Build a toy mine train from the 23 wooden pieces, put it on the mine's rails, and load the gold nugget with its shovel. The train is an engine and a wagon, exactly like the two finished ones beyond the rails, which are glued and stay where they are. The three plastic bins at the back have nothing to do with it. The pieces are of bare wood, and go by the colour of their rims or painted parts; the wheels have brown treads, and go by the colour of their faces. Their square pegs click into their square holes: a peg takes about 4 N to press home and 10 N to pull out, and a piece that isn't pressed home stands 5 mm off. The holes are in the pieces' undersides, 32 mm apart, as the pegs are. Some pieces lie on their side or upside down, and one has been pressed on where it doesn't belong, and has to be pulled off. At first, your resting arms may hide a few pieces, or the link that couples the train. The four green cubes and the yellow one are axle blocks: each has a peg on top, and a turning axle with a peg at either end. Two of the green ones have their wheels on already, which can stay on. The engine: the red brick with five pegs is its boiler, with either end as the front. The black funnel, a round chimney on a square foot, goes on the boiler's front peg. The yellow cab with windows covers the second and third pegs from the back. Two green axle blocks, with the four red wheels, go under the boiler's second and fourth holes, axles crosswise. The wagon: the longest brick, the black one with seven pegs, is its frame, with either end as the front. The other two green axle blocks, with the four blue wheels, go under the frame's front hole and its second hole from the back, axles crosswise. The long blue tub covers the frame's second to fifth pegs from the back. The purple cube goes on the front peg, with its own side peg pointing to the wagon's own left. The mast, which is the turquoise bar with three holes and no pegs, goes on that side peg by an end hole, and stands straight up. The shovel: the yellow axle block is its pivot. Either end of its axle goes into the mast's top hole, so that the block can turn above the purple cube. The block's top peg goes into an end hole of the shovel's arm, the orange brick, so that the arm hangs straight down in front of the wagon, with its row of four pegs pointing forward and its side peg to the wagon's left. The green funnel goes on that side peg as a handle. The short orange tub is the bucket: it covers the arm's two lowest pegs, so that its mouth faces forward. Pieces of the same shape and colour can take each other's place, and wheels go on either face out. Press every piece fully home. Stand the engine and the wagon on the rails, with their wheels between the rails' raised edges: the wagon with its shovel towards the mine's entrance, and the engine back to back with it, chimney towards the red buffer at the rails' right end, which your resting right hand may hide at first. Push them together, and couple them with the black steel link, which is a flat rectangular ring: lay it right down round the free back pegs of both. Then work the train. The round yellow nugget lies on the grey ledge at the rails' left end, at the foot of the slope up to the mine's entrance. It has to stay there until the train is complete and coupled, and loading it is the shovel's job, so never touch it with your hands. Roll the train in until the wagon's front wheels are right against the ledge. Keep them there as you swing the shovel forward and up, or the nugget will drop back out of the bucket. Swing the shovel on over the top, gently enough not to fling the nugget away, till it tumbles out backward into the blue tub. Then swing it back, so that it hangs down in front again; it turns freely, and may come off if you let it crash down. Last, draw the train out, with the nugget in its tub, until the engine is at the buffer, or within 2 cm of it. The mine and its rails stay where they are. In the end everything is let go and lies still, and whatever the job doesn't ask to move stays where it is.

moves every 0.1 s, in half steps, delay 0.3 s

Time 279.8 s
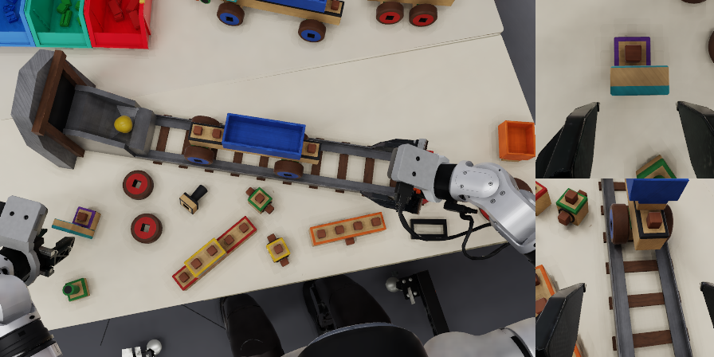C577 R536669296427560531528485595067e595638246 L417682273515587547596499471043e440643219

R559510535485544495500
R561508533487544496500
R564510526486542498500
R567508524489542496500
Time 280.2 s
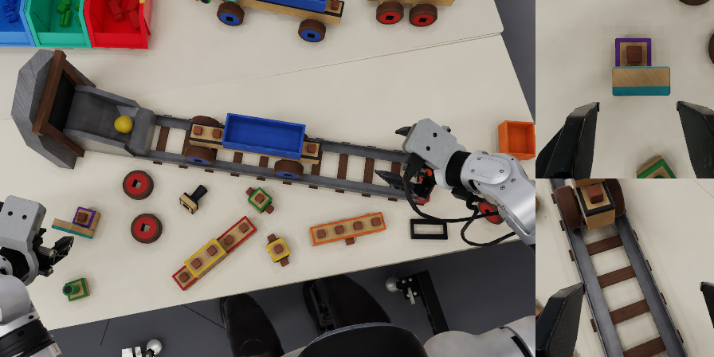C577 R544671303438565543551492586067e595637247 L416682273515587547596499471043e440643219

R571508521489542496500
R574510519489542496500
R578512516489542496500
R581514513487542496500 Le500490498
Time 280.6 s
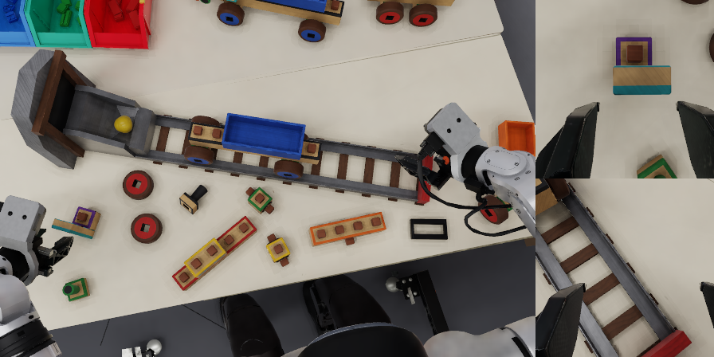C577 R555673308451571551570497571067e595636246 L416682273515587547596499471043e440643219

R584516507487542496500 Le500488498
R587518504487544496500
R561512501492530497500 L504504501
R561514499492528499500
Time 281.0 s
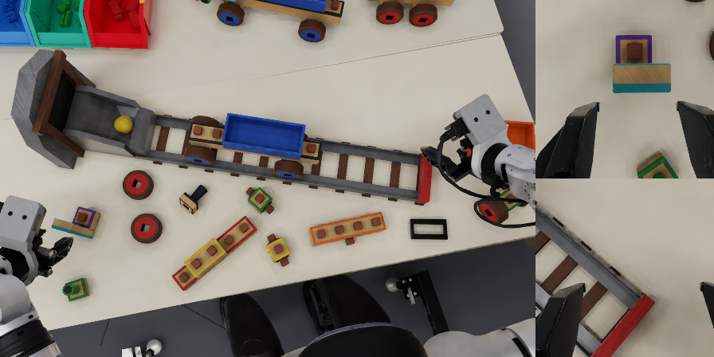C577 R568676310466576556586500552067e595636246 L416682273515587546596499471043e440643219

R569518498491530496500
R561516499492526497500
R564520495492526497500
R569524492491528496500
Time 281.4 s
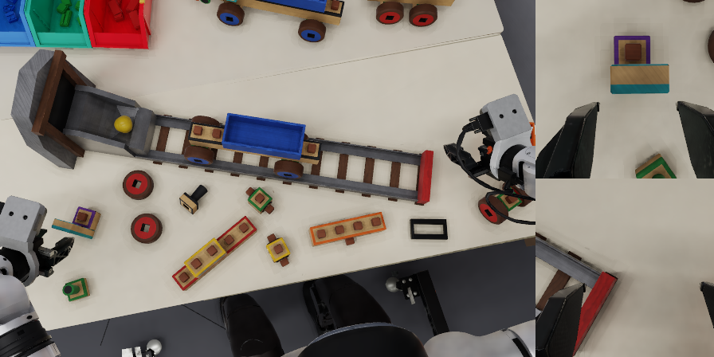C577 R579679310478580556594502534067e595635245 L417682273515587546596499471043e440642219

R566522494492528497500
R567524492492526497500
R563522491492524497500
R561522491492522497500
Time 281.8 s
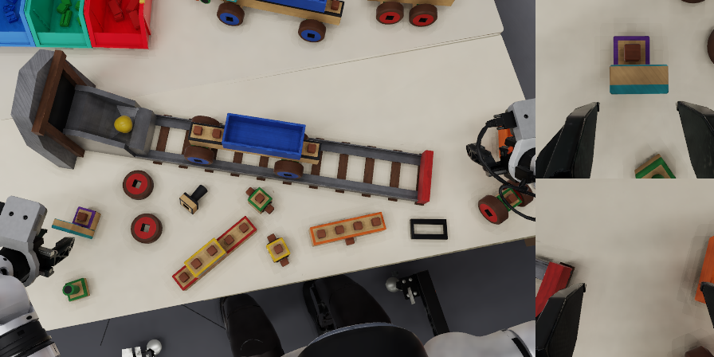C577 R590683310488583555598502519067e595636245 L417683273515587546596499471043e440642219

R552518491493518495500
R538512493495512495500
R532510494495510495500
R527510495496508497500
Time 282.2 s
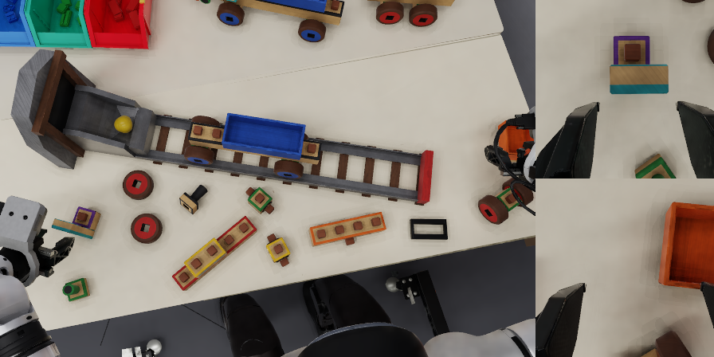C577 R599686309496585553600502505067e595638246 L417682273515587546596499471043e440642219

R527508495496508497500
R525508494496508497500
R523506494497508495500
R521508494497506495500
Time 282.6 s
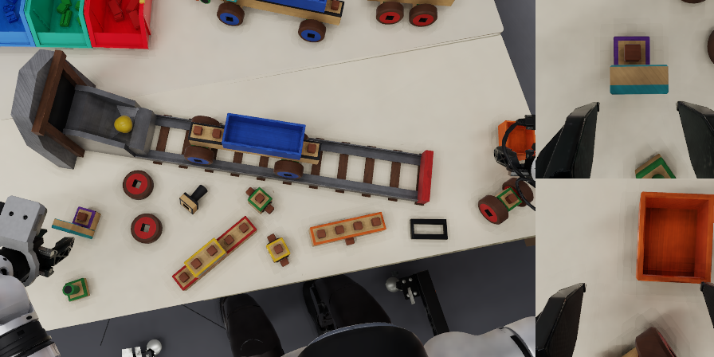C577 R604688308500586551600501499067e595639246 L417682273515587546596499471043e440642219

R521506494497506495500
R519506495496506497500
R513502496
R509502496
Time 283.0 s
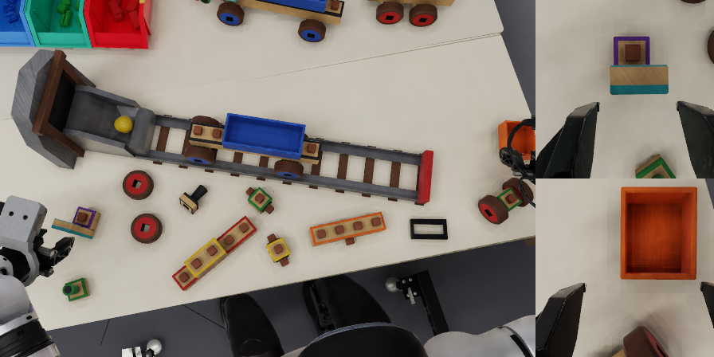C577 R606690308502586550600500495067e595640247 L417682273515587546596499471043e440642219

R507502495
R507502495
R507502495
R507500497
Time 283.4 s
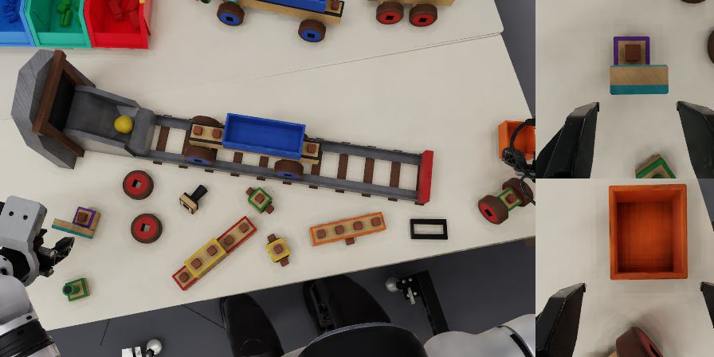C577 R608690308503587550600501493067e594640247 L417682273515587546596499471043e440642219

R504500499
R504498499
hold
hold
R501504504
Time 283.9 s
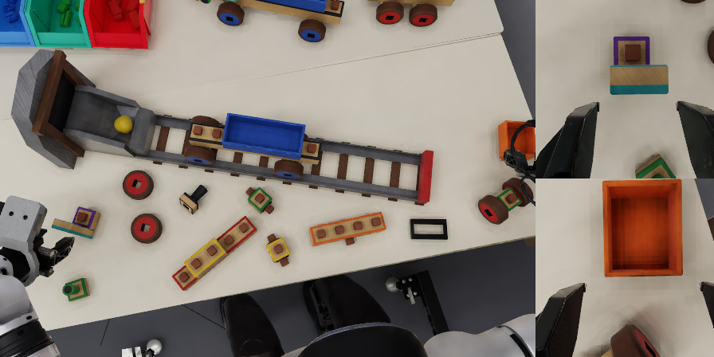C577 R608690307504587549600499493067e594640248 L417682273515587546596499471043e440642219

R501508506
R502512511502500498500
R500516510
R502516513
R502514511
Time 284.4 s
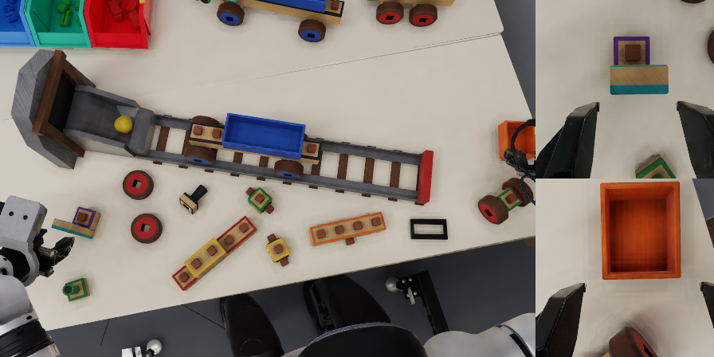C577 R609691308504587549600499493067e594641248 L417682273515587546596499471043e440642219

R502514511
R501516508
R501518508
R501516508500498498500
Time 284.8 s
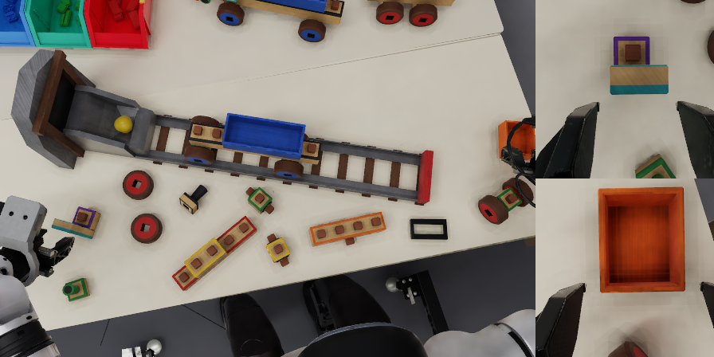C577 R609693309505587550600499493067e593642250 L417682273515587546596499471043e440642219

R500516510
R500514510
R500516510
R501516508
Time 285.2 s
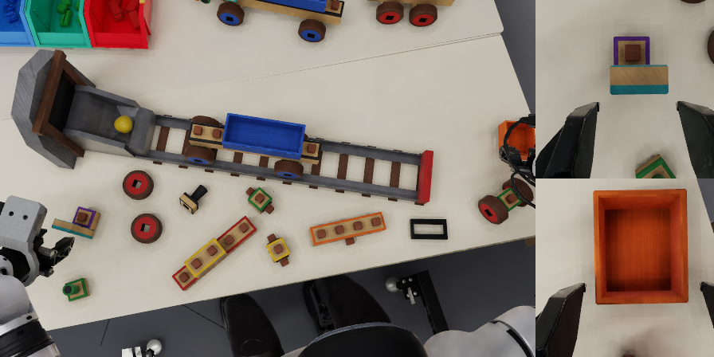C577 R609696311505587550600498493067e592644252 L417682273515587546596499471043e440642219

R501518508
R501516508
R500518510
R501516508
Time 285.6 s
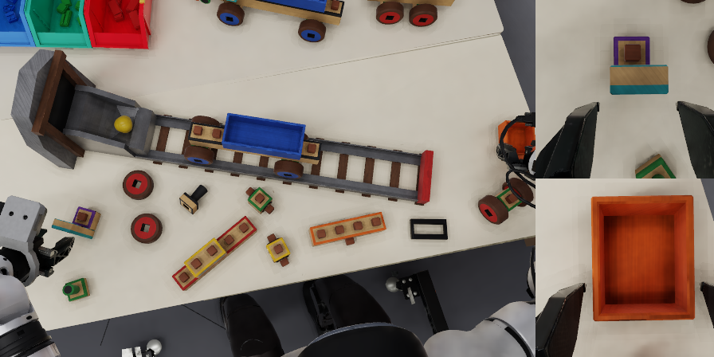C577 R610698312505586550600498493067e591646254 L417682273515587546596499471043e440642219

R499512504
R500506500
R496502501
hold
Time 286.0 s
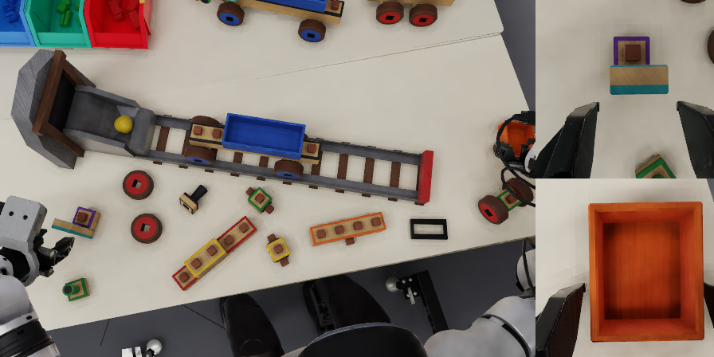C577 R610700314505586550600499493067e589648256 L417682273515587546596499471043e440642219

R498502502
R498502502
hold
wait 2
R498500500500500500460
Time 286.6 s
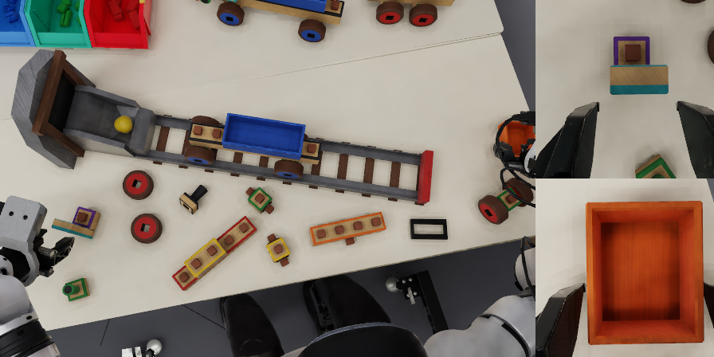C577 R610701314505586550600498493067e588648256 L417682273515587546596499471043e440642219

R498500500502500500460
R498500500502500500460
R500500500502500502460
R500500500500500502460
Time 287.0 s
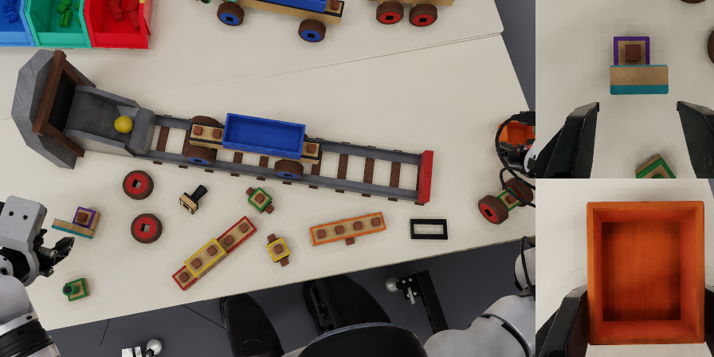C577 R610701314505586550600498494053e588648256 L417682273515587546596499471043e440642219

R500500500500500500460
R502492498
R502484498
R500470500
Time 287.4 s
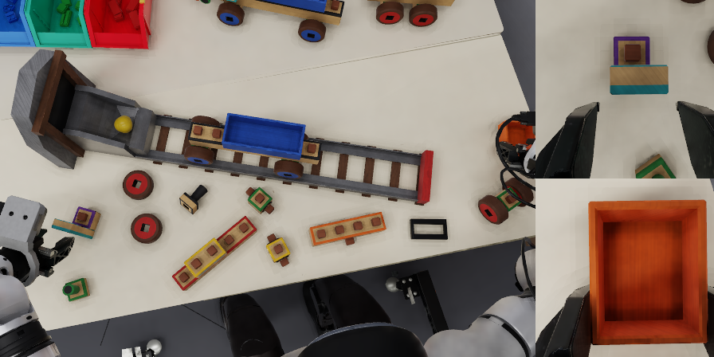C577 R609701314504586551600499494052e589648256 L417682273515587546596499471043e440642219

R498460502
R476464510502490502490 L509480504501504496500
R454474516499480504490 L521460510501508494500
R429482520499468506490 L542454516502516490500
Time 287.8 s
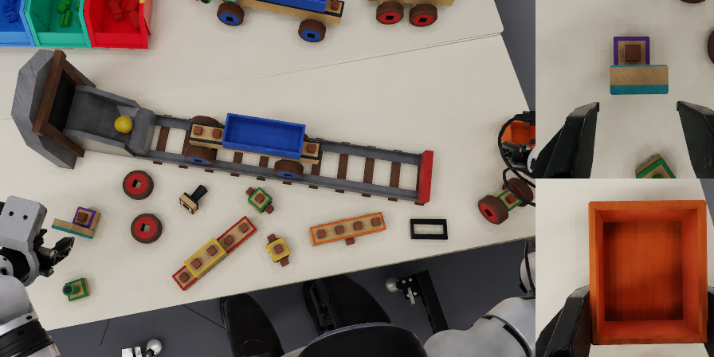C577 R610698313506586550600497494052e589646256 L417682273515587546596499471043e440642219

R424484517499462504490 L558464519498520487500
R437492509498470502490 L550480515498518489500
R437486509500468502490 L554488516498518487500
R430484508500466502490 L564494516499522486500
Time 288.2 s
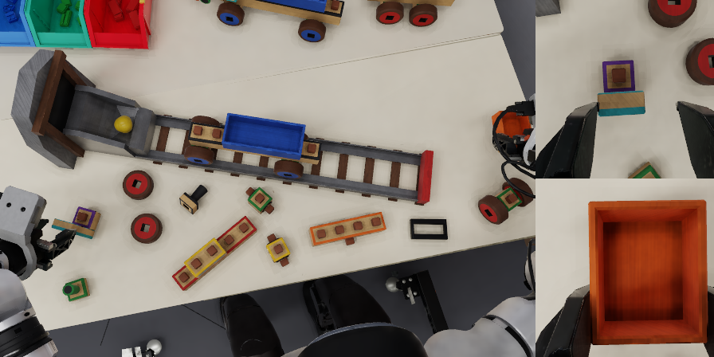C577 R602694316497586550600500506052e589644256 L421675276521585548594496465043e440640220

R440486505500470502490 L556494516500518488500
R437486501500470502490 L560496515502520486500
R431484498500466502490 L570496517503522484500e501494506
R441484499502470502490 L562496517505520485500e501492506
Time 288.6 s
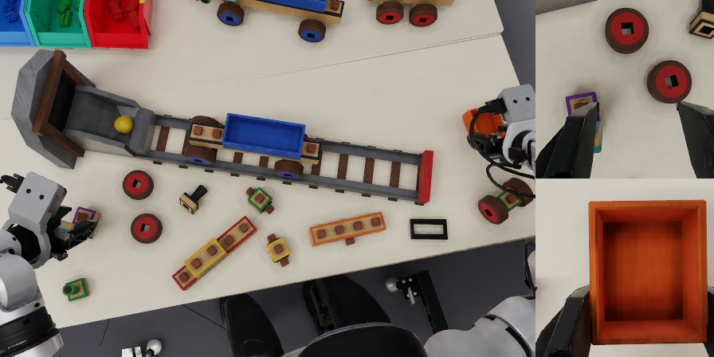C577 R591692317486587548597501525052e589643256 L431672279532583545588490454043e440639222

R438486497502468502490 L565498514503520484500
R430484493502464502490 L571502511503524482500
R440484495502470502490 L561498511504520487500
R439484491502468502490 L567496510505520485500
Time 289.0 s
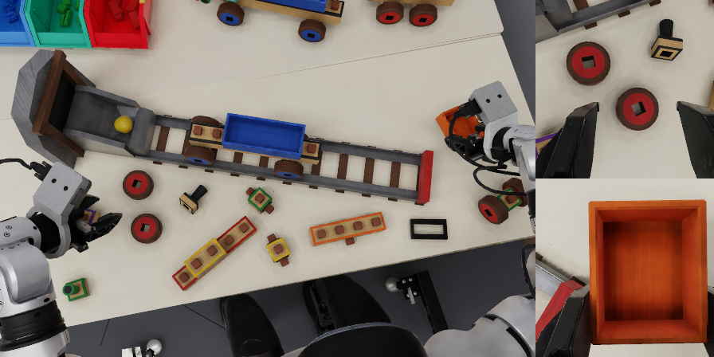C577 R580691316477587544591503542052e589642257 L441670282543579543582485444043e440639223

R431486486502464502490 L573494511507522483500
R441486487502470502490 L563496509505518485500
R438486483504468503490 L564494506505520483500
R431486477504464503490 L572494505508522481500
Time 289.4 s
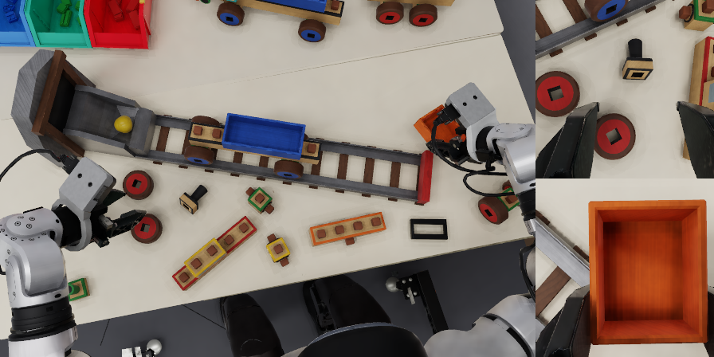C577 R570689314469587538581504558052e588642257 L451671284554575539573481435043e440640224

R442486483504470503490 L562494505507518485500
R443486479504468503490 L565492502509520485500e501504506
R436486472502462502490 L573492501509522481500e503506509
R445488476502468502490 L561496499507520485500
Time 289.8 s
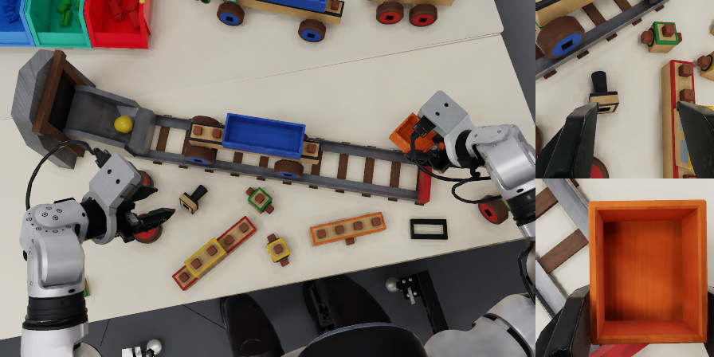C577 R560688310461587531569505573052e588641257 L462670284565568534563476426043e441642226

R444488472504468503490 L565496498505520483500
R440490463504464503490 L574496495508522481500
R428488450504454503490 L591496492511528475500
R428490446504452503490 L590494488513528476500
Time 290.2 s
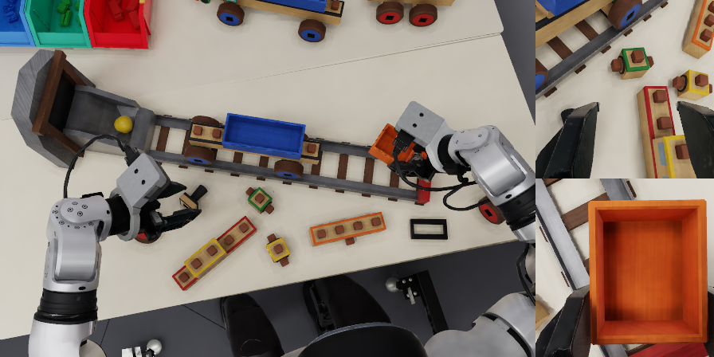C577 R551687306456587524554505584052e588641258 L472670284573562529553475419043e441644227

R431492443504450503490 L588494485513528476500
R436494440504450503490 L584494483513528476500
R442496437506450501490 L583500480513526474500
R447496435506452501490 L577504477513526474500
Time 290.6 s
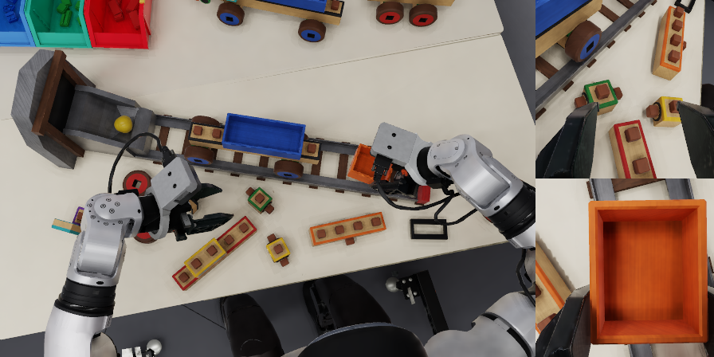C577 R541686297451586512532505594052e587641258 L486670283583551520538473411043e442649230

R463496457506466501490 L554502483509518481500
R470498462504472503490e497512504 L546508484509516485500
R476498465504474503490e498514502 L539516485508514487500
R474496465506474503490 L544518482508516487500
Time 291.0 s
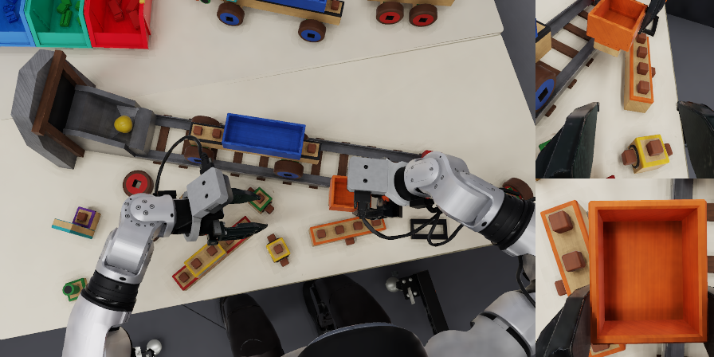C577 R533687286449586500506503600052e587641259 L499671279592538510521475406043e444655232

R478492474508478501490 L535514486508512489500
R482496478504482503490 L526514489506510491500
R487498483504486503490 L520514491503506492500
R488498486504488503490 L513514494503506494500
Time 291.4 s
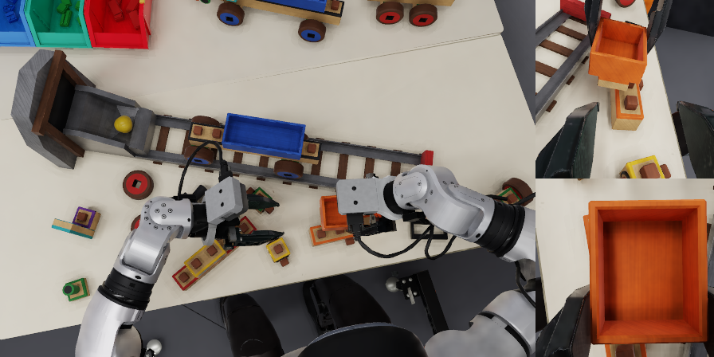C577 R529687280450586494491502600052e587643259 L505674277595532505512477403043e446659232

R490498486502488500490 L513512494503506496500
R490498488502490500490 L513512494503506496500
R490498488502490502490 L513514494501504496500
R490498488502492502490 L511512494501504494500
